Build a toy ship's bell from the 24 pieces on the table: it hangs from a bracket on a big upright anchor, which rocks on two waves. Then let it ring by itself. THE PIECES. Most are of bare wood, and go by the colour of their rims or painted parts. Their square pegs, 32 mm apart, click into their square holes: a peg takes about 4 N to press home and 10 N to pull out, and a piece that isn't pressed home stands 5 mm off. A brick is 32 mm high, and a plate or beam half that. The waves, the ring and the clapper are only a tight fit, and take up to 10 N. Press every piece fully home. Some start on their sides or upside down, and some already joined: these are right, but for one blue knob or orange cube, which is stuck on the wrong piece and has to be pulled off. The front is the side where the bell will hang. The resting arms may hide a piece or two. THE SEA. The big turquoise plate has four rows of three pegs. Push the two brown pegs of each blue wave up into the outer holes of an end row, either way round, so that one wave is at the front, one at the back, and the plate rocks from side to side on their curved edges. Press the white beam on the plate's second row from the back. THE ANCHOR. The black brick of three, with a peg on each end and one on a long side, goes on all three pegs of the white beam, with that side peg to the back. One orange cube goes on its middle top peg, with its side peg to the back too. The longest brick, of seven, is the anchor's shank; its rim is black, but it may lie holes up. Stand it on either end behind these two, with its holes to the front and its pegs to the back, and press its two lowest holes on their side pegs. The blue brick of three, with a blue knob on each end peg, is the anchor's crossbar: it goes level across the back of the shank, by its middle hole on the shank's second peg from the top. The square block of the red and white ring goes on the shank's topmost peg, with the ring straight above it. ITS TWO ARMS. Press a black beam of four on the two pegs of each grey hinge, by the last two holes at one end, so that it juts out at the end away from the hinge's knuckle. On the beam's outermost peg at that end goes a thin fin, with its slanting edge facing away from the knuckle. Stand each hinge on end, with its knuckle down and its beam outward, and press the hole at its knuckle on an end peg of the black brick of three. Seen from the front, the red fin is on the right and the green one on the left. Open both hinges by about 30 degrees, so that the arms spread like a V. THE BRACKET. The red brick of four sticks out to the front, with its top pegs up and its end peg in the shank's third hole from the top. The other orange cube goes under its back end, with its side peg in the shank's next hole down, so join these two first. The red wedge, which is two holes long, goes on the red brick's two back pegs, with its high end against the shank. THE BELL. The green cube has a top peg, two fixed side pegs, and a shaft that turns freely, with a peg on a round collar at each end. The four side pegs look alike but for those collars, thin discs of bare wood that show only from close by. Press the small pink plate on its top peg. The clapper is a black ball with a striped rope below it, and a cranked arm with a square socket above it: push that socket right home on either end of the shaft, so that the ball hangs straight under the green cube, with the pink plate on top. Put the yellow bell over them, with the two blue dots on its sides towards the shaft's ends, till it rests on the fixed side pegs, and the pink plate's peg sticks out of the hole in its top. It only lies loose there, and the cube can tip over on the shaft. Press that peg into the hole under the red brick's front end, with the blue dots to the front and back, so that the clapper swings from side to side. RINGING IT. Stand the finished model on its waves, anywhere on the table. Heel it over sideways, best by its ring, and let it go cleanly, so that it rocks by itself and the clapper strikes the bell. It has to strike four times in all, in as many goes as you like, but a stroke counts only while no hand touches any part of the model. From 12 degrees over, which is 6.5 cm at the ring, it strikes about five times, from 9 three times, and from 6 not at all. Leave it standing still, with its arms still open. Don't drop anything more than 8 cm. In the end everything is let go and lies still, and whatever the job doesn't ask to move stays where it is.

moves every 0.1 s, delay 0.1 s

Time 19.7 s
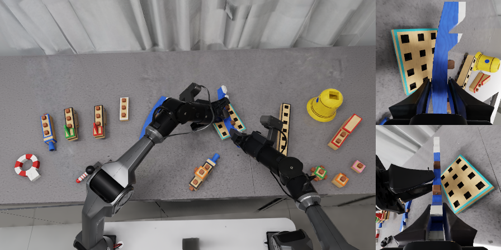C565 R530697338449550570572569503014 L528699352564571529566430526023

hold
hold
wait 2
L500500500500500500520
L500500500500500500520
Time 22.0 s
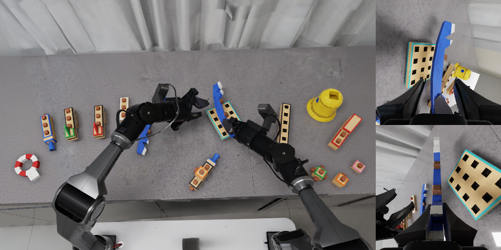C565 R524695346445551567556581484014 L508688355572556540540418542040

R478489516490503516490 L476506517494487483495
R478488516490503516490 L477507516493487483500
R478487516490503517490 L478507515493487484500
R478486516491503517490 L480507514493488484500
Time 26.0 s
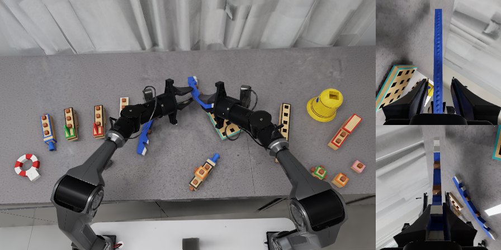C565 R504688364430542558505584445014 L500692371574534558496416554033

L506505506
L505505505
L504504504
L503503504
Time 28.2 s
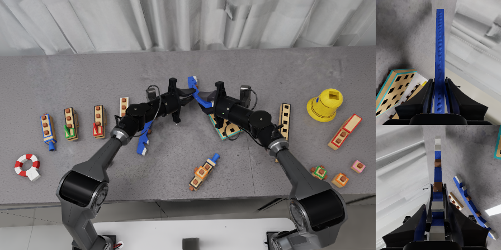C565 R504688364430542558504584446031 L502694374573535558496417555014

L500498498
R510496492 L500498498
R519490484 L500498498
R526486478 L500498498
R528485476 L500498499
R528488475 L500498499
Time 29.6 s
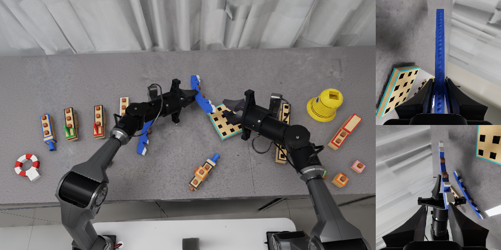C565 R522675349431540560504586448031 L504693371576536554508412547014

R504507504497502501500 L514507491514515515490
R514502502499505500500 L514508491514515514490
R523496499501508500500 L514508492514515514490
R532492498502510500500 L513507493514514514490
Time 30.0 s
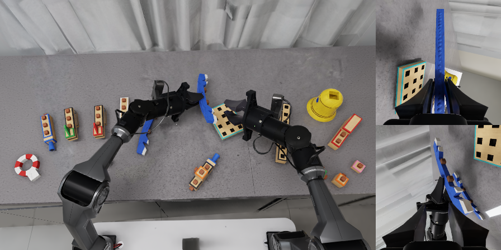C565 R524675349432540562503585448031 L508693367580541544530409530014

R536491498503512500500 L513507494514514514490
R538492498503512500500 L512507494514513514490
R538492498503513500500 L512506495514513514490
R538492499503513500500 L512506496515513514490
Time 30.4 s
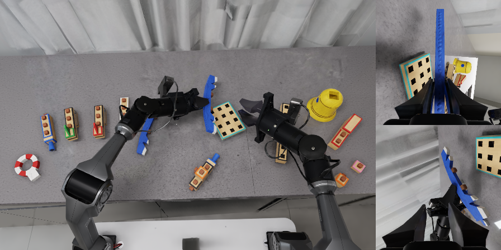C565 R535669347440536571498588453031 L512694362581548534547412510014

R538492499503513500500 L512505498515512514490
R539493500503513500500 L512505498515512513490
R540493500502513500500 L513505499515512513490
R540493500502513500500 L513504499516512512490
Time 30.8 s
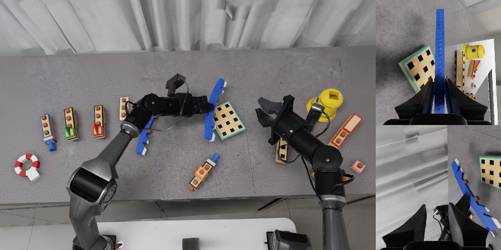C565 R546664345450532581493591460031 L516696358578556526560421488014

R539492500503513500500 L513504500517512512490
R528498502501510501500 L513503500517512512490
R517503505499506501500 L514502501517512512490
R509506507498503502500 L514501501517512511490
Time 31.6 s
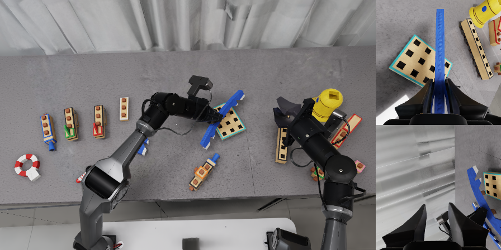C565 R557660343460528587490593465031 L522699350566573517568451445014

R505506506 L516499503519512510490
R504504505 L517499503519513510490
R503501503 L517498503519513510490
R502500502 L517498503519513510490
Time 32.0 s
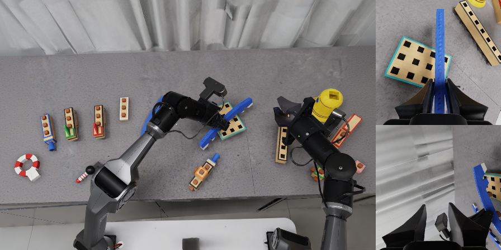C565 R557662345461529587488592464031 L526700347558580516562470427014

L518498503519513509490
L518499503519513509490
L517499504518513508490
L515503506515509506490
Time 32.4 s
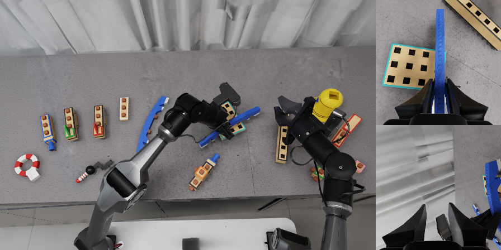C565 R558662345461529587488592464031 L529701343549585517550488414014

L512505509511505503490
L509506510508502502490
L507506511506501500490
L506505510505500499490
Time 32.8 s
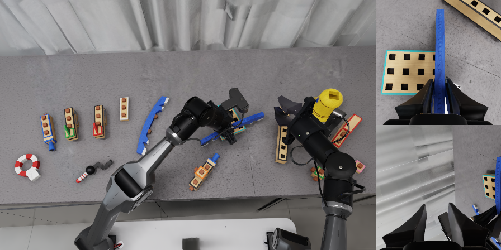C565 R558662345461529587488592464031 L531704343545587519544497410014

L505505509505500499490
L505507509505499499490
L506506510505499498490
L508500512506499497490
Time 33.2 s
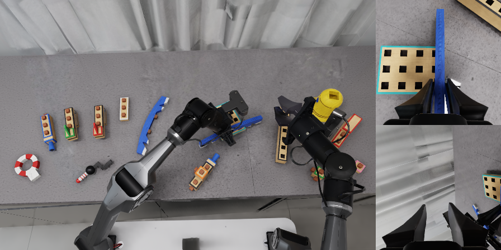C565 R558662345461529587488592464031 L530708342542589516543496410014

L510494513507499495490
L510492514508499495490
L510492514508499495490
L510492514507498495490
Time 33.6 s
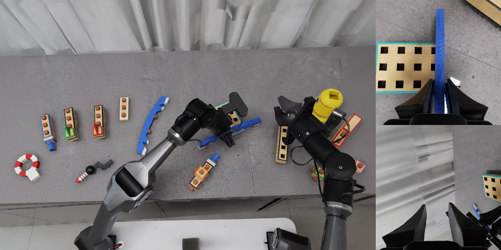C565 R558662345461529587488592464031 L530709342542590515542496409014

L510492514507498495490
L509493512507499495490
L508494510506499496490
L506496506504499497490
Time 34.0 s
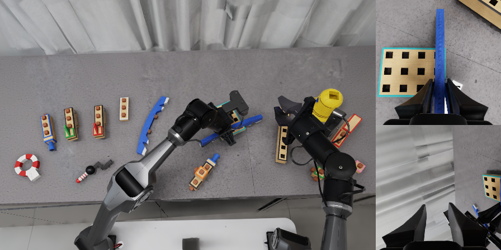C565 R558662345461529587488592464031 L531708344544588519543499410014

L502497503
L501498501
L500498500
L500497500
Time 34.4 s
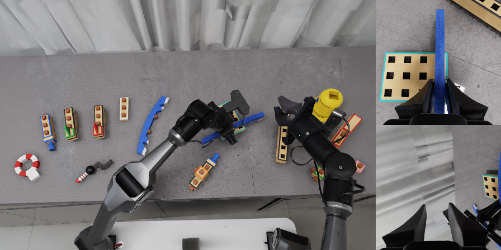C565 R558662345461529587488592464031 L532708345545587522543500410014

L500497500
L500498500
hold
hold
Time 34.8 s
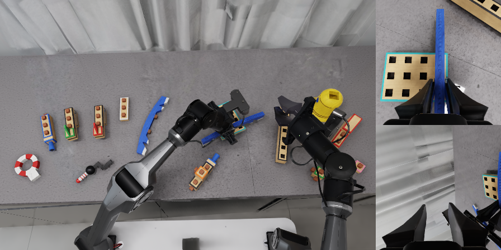C565 R558662345461529587488592464031 L532708345545587522543501410014

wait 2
L500503500499500500490
L499506500498500501490
L499508500
L499509500
L499509500
L500509500
L500507501
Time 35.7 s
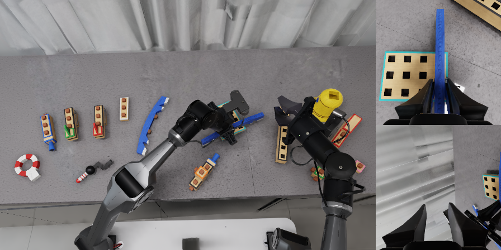C565 R558662345461529588488592464031 L532709345545587522543500410014

L500505500
L500505500
L500505500
L500506500
L500506500
L500507500
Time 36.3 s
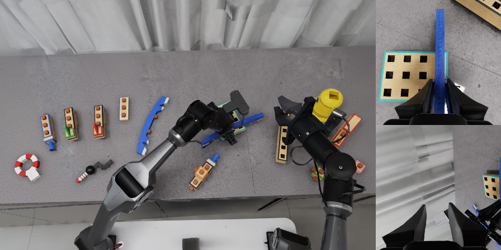C565 R558662345461529588488592464031 L532709345544587522543500410014

L500507500
L500507501
L500504501
hold
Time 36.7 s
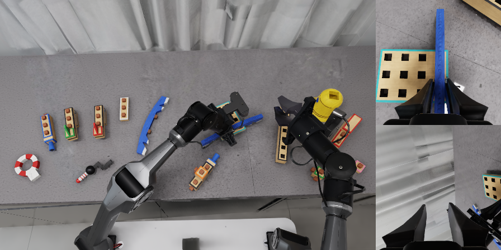C565 R558662345461529588488592464031 L532711345544587521543500410014

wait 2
L496513497497500503490
L493525496495501506490
L488538493492501510490
L484548490490501513490
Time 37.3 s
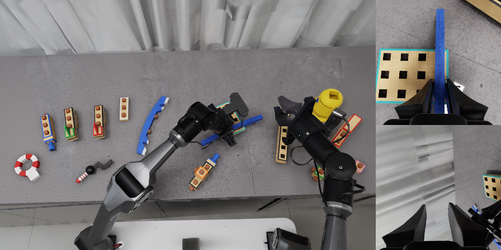C565 R558662345461529588488592464031 L532712345544588521543500410014

L480558487489501516490
L478564485487502517490
L475568483486502519490
L476565484487501518490
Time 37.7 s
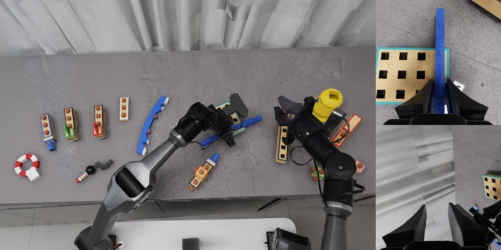C565 R558662345461529588488592464031 L532713345543588520543500410014

L476564484487501518490
L476564484487501518490
L476564484487501518490
L484546489490501513490
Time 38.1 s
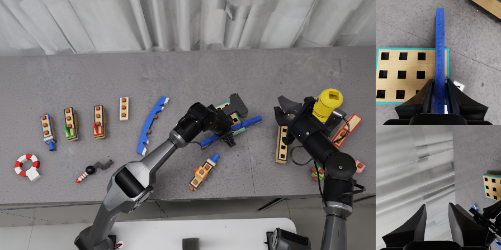C565 R558662345461529588488592464031 L532713345543588520543500410014

L491529494494500507490
L497512498497500502490
L503495501501500498490
L503497501
L502499501
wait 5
L501500500500500499519
L501500500500500499519
L500500500500500500515
L498502499
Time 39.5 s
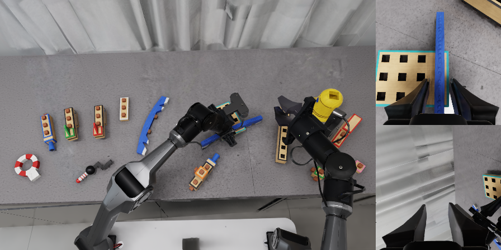C565 R558662345461529588488592464031 L533713345545587521543499410031

L498502499
L498502499
L498502499
L492490496
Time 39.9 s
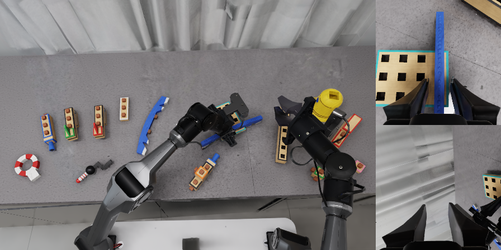C565 R558662345461529588488592464031 L533713345545587520543499410032

L486478494
L480471493500499501510
L475468494501498500510
L466480499501493500506
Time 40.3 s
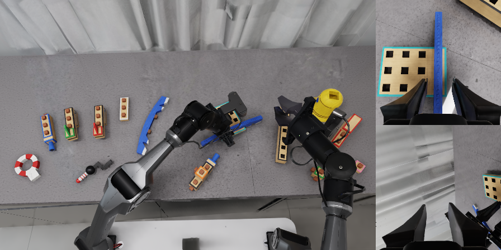C565 R558662345461529588488592464031 L529707343545587520543499410038

L459493504500489501500
L469500506500490501500
L468504509501489500500
L465506510501487500500
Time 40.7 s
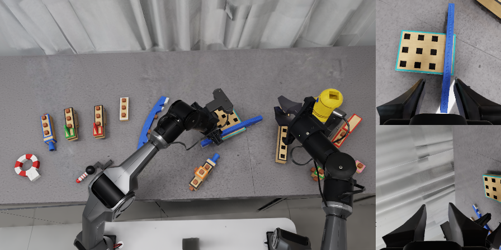C565 R558662345461529588488592464031 L518703343542588523550499414042

L460507510501486500500
L457507512501484500500
L456508513501484500500
L457509512501485500500
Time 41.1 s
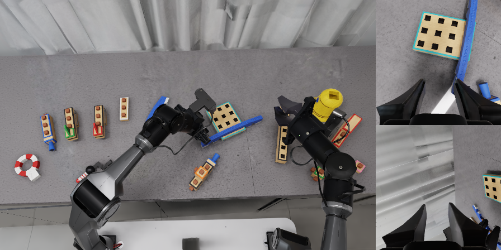C565 R558662345461529588488592464031 L506705344538588529563499422042

L456510512501485500500
L455510512501485500500
L456511512501485501500
L456511513501485501500
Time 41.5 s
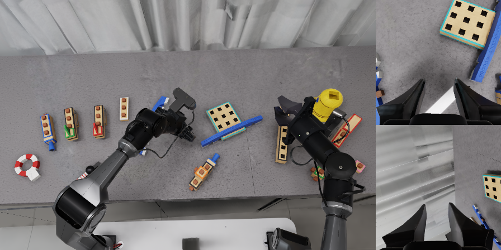C565 R558662345461529588488592464031 L491706346534587536574499433042

L455512512501485501500
L455513512501485501500
L455513512501485501500
L458513512500486502500
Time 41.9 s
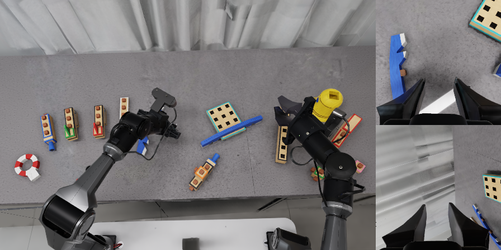C565 R558662345461529588488592464031 L477707349528587541584499446042

L463513511500488502500
L469512509500490502500
L475514509500492502500
L480515509500493502500
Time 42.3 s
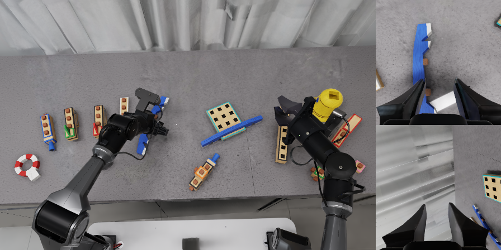C565 R558662345461529588488592464031 L467708351523586545591498458042

L483516508500495502500
L486515508500496502500
L487514507500496502500
L488513507500496502500
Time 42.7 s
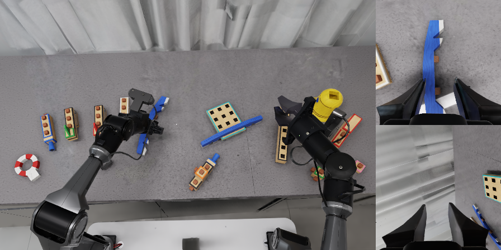C565 R558662345461529588488592464031 L462710352520586546593498463042

L488514506500497502500
L488514506499497502500
L490513506499498503500
L493511505499499503500
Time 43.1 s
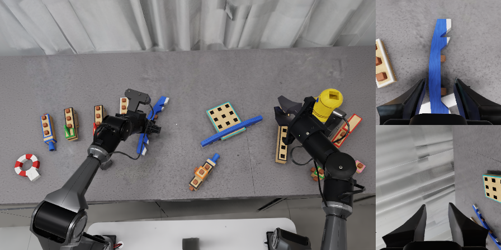C565 R558662345461529588488592464031 L459711353519586547594498466042

L495511504
L496511504
L496511504
L496511504
L497510503
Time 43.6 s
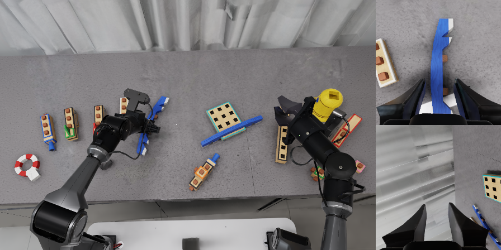C565 R558662345461529588488592464031 L459712353518586547594499467042

L498508502
L499505501
L500503500
hold
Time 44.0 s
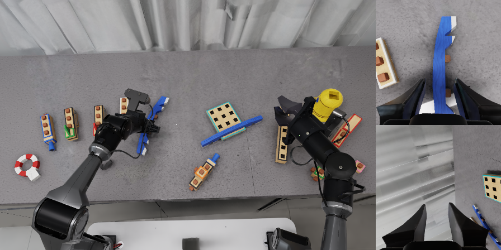C565 R558662345461529588488592464031 L458713354516587547594500467042

hold
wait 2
L501505503
L502510506
L501509505
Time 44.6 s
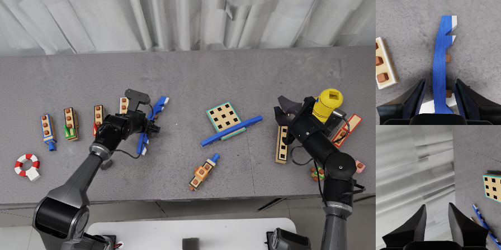C565 R558662345461529588488592464031 L458715354516587547594500467042

L501509505
L502507505
L502508506
L502506504
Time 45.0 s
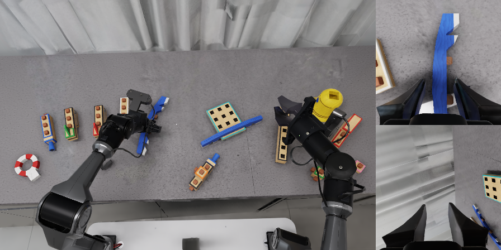C565 R558662345461529588488592464031 L458718356516587546594500467042

L502505504
L502505504
L502505504
L502503503
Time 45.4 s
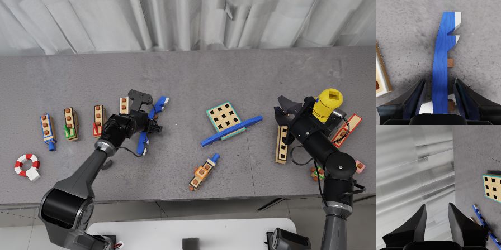C565 R558662345461529588488592464031 L459721357516587546595500467042

L501502502
hold
hold
hold
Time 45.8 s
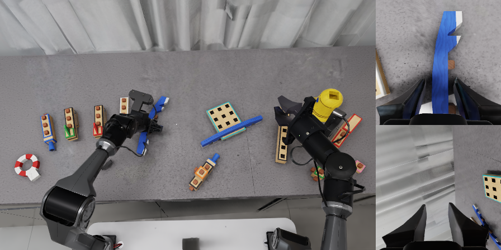C565 R558662345461529588488592464031 L459722358516587546595500467042

L501498500
L501498500501500500460
L500498500501500500460
L500498500501500500473
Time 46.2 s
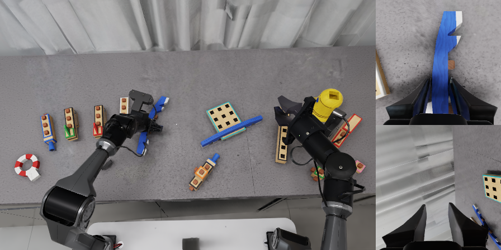C565 R558662345461529588488592464031 L459722358516587547595500467026

L500498500501500500478
L500498500501500500478
L500498500501500500478
hold
hold
